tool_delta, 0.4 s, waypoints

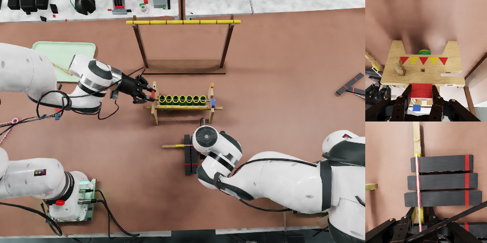R 73 1011 260, 3 99 16, 1 16 -99, 30. L -155 890 468, 71 71 -1, 1 0 100, 41. Camera 1039, -2 93 36, 100 2 0

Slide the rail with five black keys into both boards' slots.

R495496511502502500470 L500500500500500500460
